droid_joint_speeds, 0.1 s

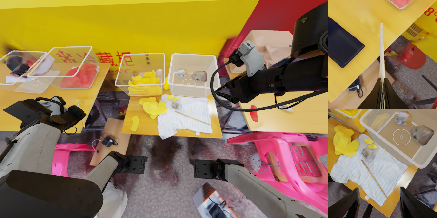R joints -2 72 88 -77 -21 -32, 273 -180 249, 47 34 -81, 58 -82 0, 55. L joints 54 68 41 -21 13 2, 223 473 89, 57 40 -72, 68 -72 14, 5. Camera 57 10 509, 44 6 -90, 5 -100 -4

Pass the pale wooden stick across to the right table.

[0.09, 0.05, -0.02, 0.01, -0.14, -0.18, 0.50, 0.07, -0.27, -0.02, -0.47, 0.57, 0.60, 1.00]
